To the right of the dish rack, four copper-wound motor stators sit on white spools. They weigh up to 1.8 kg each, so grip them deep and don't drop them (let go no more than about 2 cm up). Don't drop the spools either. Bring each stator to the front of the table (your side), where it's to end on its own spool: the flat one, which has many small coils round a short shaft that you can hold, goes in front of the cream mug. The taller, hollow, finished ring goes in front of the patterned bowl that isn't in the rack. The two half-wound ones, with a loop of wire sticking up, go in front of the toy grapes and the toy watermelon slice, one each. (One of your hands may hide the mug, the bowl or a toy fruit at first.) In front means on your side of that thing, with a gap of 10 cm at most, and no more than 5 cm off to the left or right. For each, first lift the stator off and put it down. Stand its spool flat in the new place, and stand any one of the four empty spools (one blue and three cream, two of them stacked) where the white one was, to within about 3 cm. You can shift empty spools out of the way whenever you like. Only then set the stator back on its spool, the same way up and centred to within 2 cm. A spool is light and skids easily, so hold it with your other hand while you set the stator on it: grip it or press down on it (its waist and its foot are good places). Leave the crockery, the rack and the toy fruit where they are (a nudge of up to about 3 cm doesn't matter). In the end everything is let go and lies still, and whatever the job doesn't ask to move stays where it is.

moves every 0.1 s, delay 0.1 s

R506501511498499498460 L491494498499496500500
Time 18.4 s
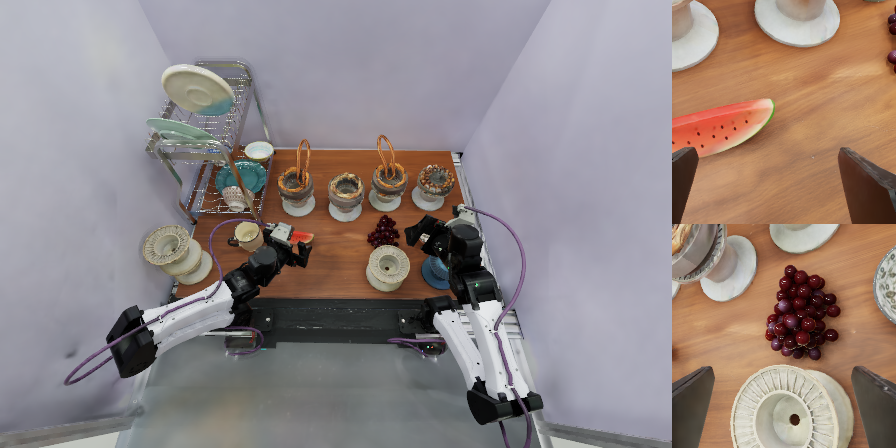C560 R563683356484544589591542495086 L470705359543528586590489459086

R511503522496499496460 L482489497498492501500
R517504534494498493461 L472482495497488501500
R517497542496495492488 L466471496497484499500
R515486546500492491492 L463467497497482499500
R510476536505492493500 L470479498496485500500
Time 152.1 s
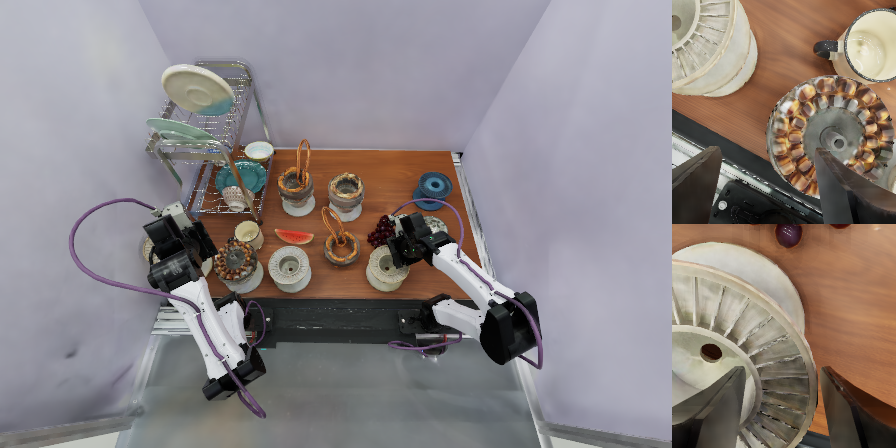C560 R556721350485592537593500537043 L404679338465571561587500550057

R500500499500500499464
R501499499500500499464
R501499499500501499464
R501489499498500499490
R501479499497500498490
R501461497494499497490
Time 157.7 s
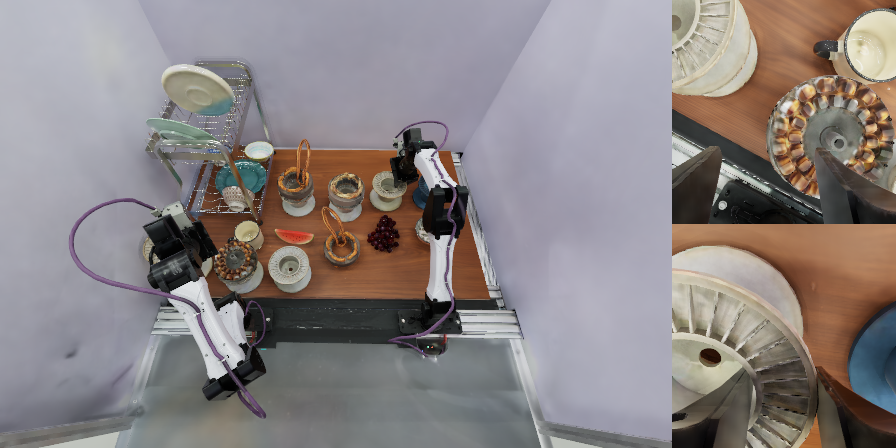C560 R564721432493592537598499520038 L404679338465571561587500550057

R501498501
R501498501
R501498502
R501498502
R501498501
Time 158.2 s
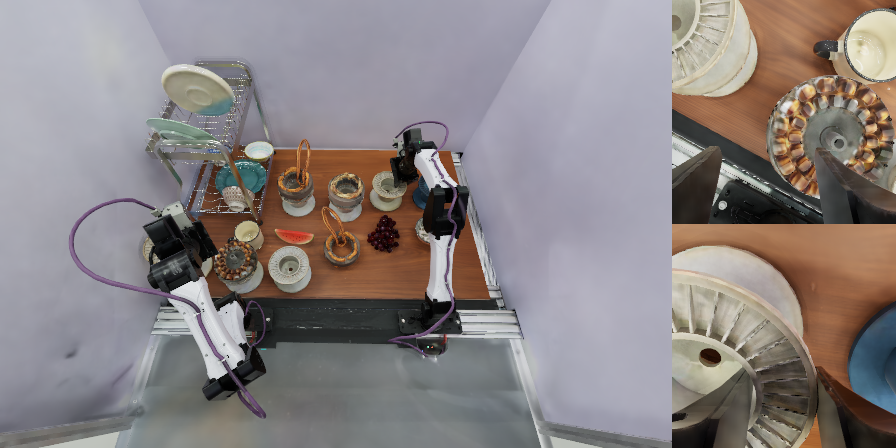C560 R564721432493592538598499520038 L404679338465571561587500550057

R501498501
hold
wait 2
R500498500500500500522 L510503502499504500500
R499498500500500500522 L519505504499508499500
R499488500501500501521 L532510506498514499500
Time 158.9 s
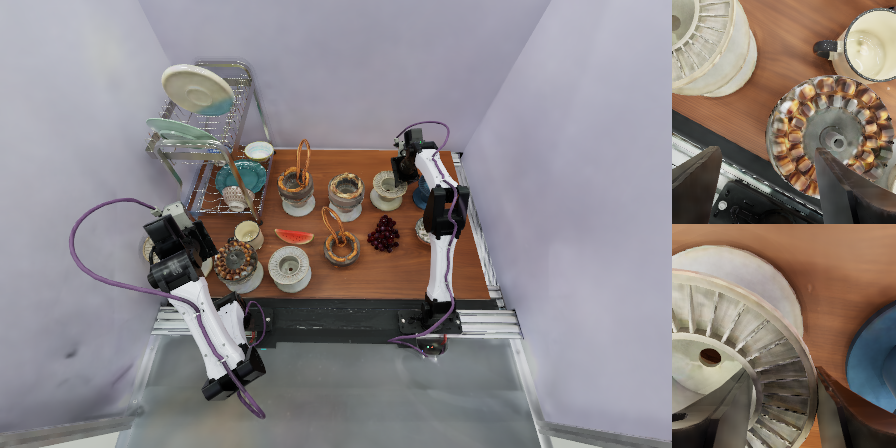C560 R565722432493592538598500519047 L405679338466571562588500547057

R499478500503500501500 L539514505497515498500
R499474500504500501500 L534515502496511498500
R499461499506500501500 L532516501495510498500
R499447499508500501500 L531517501495508499500
R499442499509500501500 L529517501494508499500
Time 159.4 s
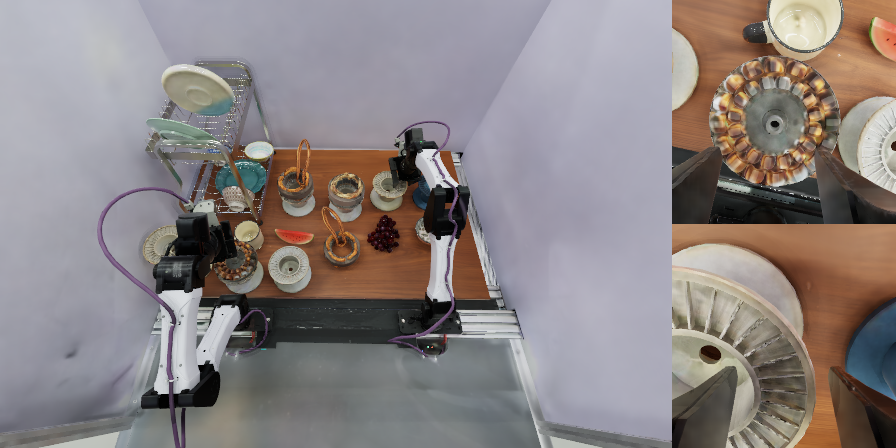C560 R565720432493592538598500519058 L420682342485572568598500522057

R501442488509502501500 L533518503494510500500
R503449475508503501500 L532519504494509500500
R504460467505503501500 L529517504495508501500
R505470463505504501500 L530515505496509501500
R506476465506504501500 L529512508498509500500
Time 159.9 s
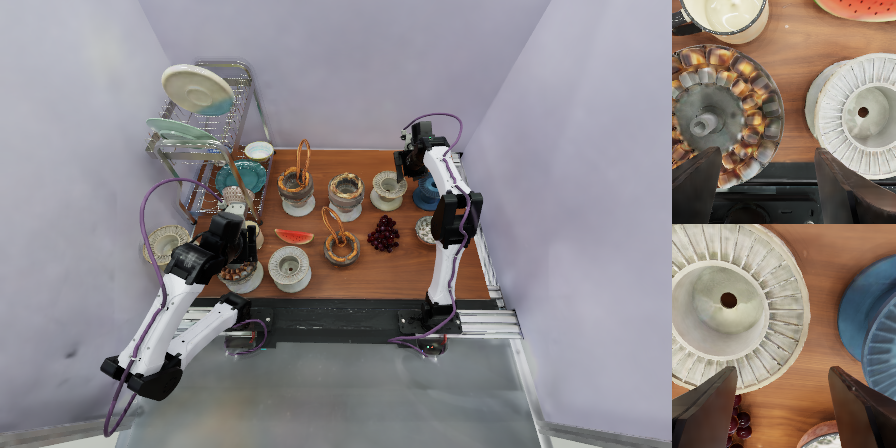C560 R566704425493589545599500516058 L435688342500577563600500500057

R507484460506504501500 L532512509498511500500
R506485471506503500500 L525510508499508500500
R506483473507503500500 L527510508499509500500
R506483473508503500500 L530510507499510499500
R507489463506503500500 L535512507498513499500
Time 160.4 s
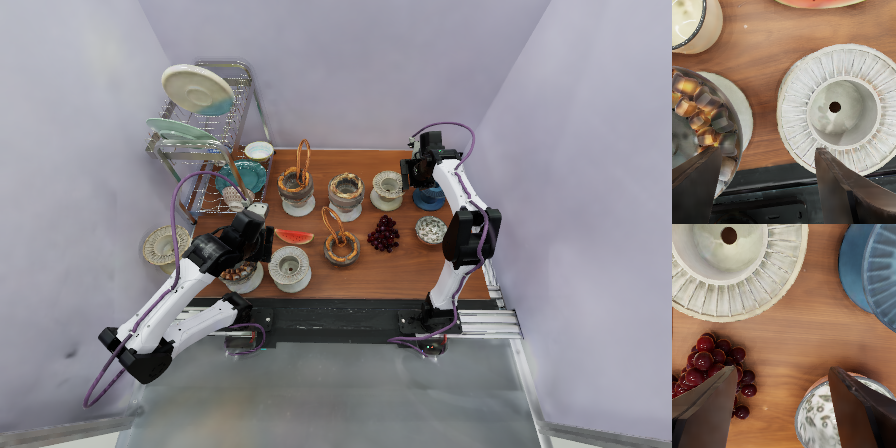C560 R568700410493587548599501513058 L445691345508580560599501486057

R507489470505503499500 L529511506498511499500
R507487472506503499500 L530511505498512499500
R507489471506503499500 L532511504499514500500
R509494461505504499500 L538512504499517500500
R508493468504503499500 L531511504499514500500
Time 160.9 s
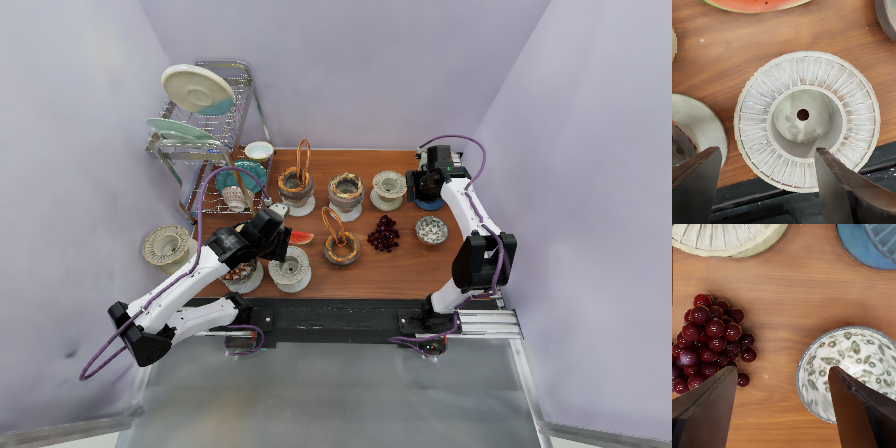C560 R570697395494585552600501510058 L456696347515582555596501471057

R508490470505503499500 L531511504498514500500
R507492469504503499500 L532511504498515500500
R508498459503503499500 L538512503498518500500
R507498466502503499500 L533509503498516500500
R508497465502503499500 L535507504499516499500
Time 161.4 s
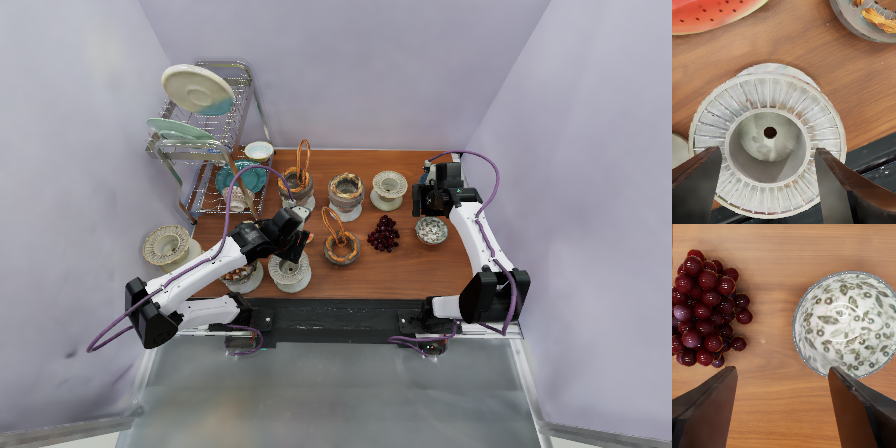C560 R572694381495582557600501506058 L467701348522585548590502456057

R509498463501503499500 L537505505499517498500
R510503454499504499500 L544505505499519498500
R507502463499503498500 L536500505500516497500
R505502469 L540500505501517497500
R505504473497502499500 L543501506501519497500
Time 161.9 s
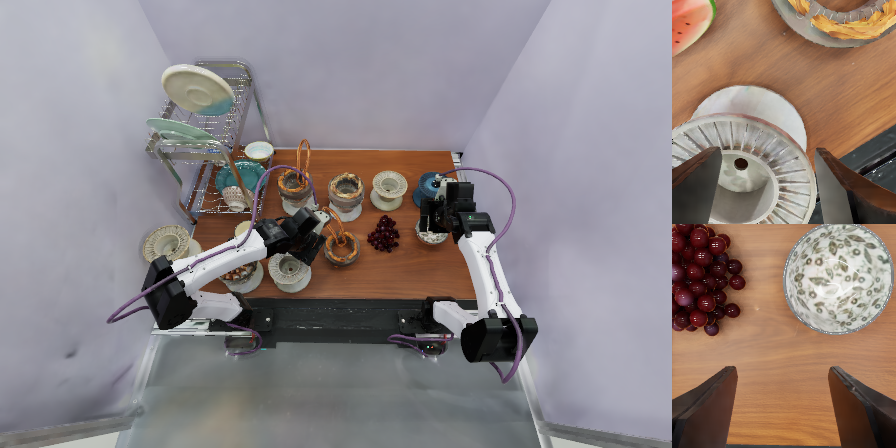C560 R575691368497578563600501503058 L478707350527588539580502441057

R505508473496502499500 L546502506500519498500
R505507479496502499500 L550506506499521499500
R503506487497501499500 L550506505499522499500
R502507494496500499500 L548505504499521498500
R501508496496500499500 L546505503499520498500
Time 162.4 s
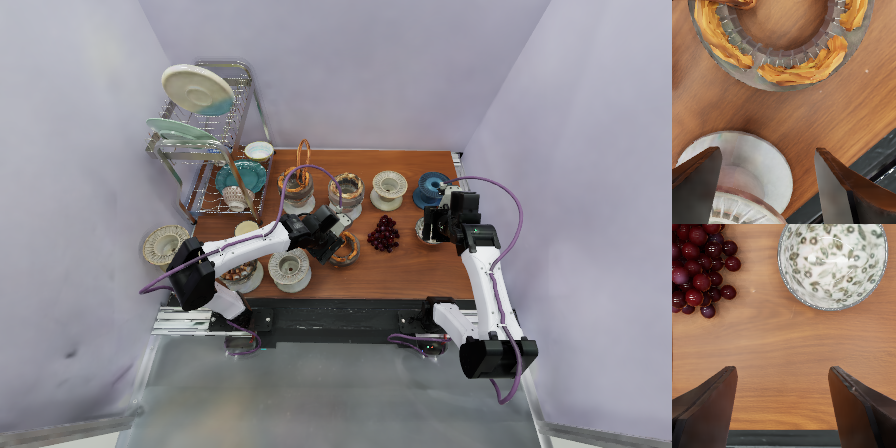C560 R576691361499577564600501501058 L492712352532590531566502425057

R501507496496500499500 L540504502500519498500
R501507497496500499500 L537501501500517498500
R501506497496500499500 L533500500500515498500
R501505498497500499500 L527499499500512498500
R501503499 L523498499500511498500
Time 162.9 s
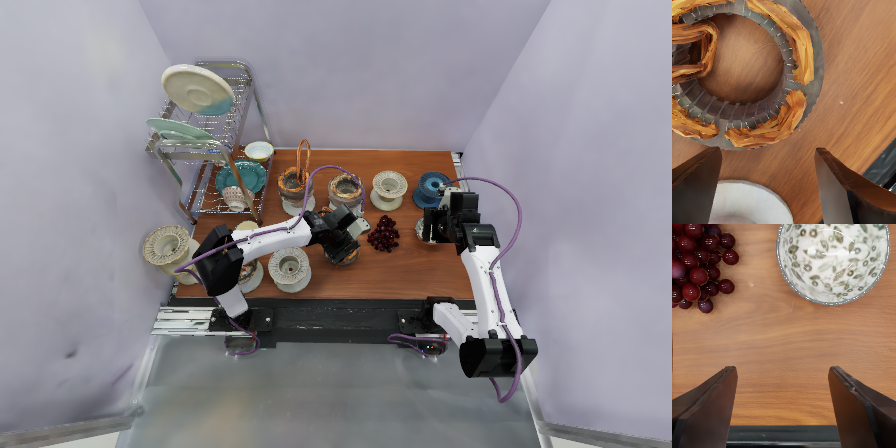C560 R576692360499579561600501501058 L504717354536591523552501415057

L520498498500509498500
L519497498500509498500
L518497497499508499500
L518498497499508499500
L517498496499508499500
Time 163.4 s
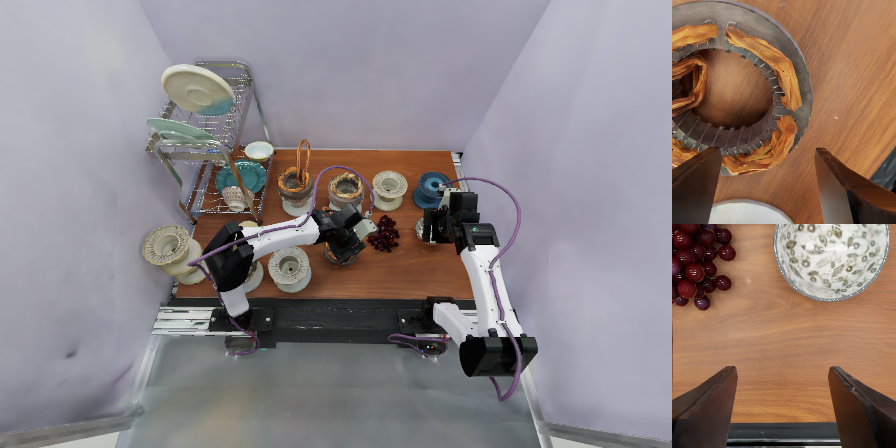C560 R577692360500580560600500500058 L508718355537591520545501411057

L513499495499507499500
L510497494499505499500
L508496494499504499500
L508495495499503498500
L508495495499503499500
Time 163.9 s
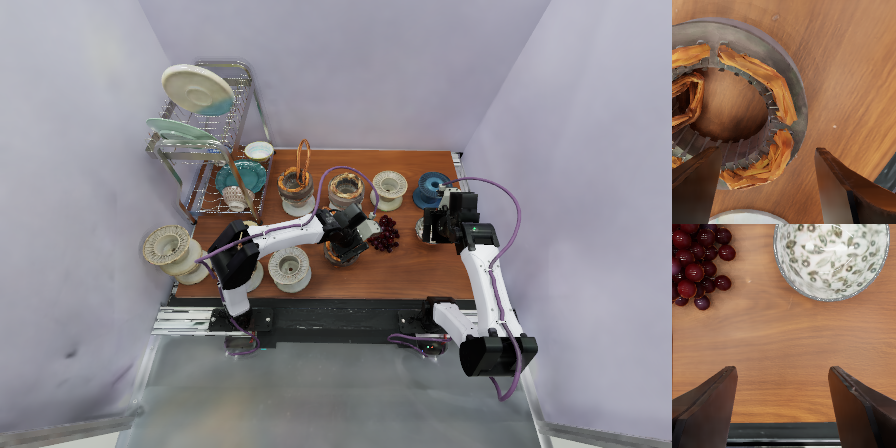C560 R577692360500580560600500500058 L510719355538591519542501409057

L507495495499503499500
L506496495499503499500
L502498495
L499501496
L498501498
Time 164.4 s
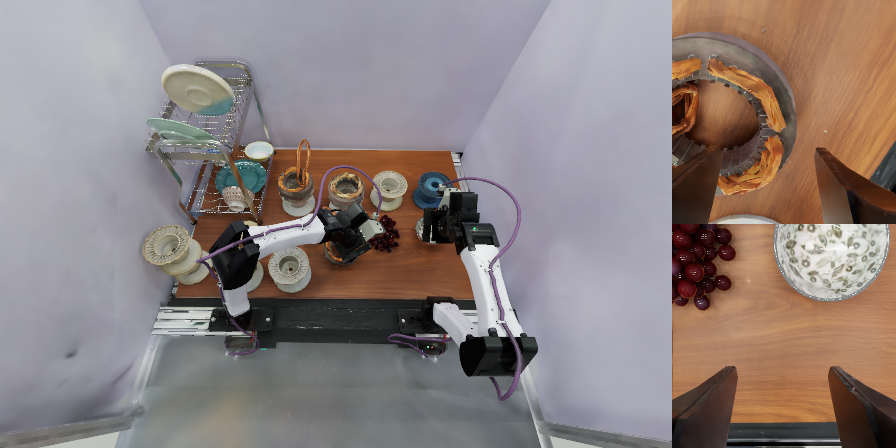C560 R577692360500580560600500500058 L513717354540590517540500408057

hold
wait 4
L498508498500500501500
L496516496499500502500
L496530496498500504500
L496540497498500506500
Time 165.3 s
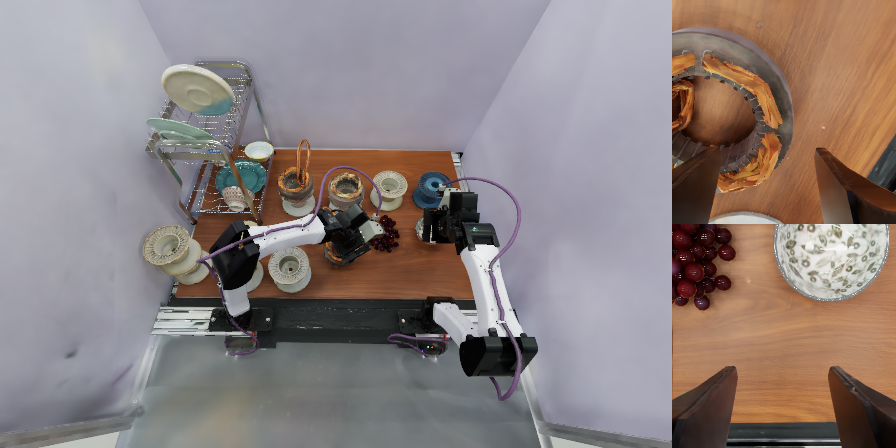C560 R577692360500580560600500500058 L512718353539591516539500408057

L496540498498499506500
L498535499499499505500
L499527501500499503500
L500524502501499502500
L498523502501499503500
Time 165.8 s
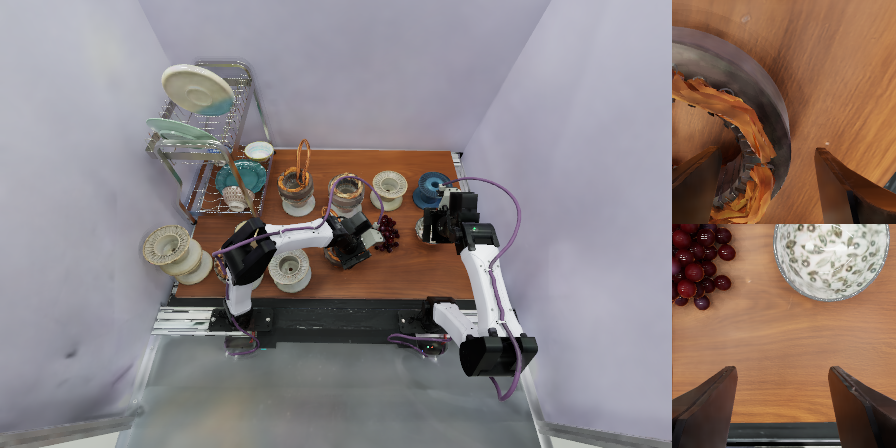C560 R577692360500580560600500501058 L512729352533593512538499408057

L496521501500499503500
L496519501500499503500
L496517502501498503500
L497516503501498503500
L498516503501498502500
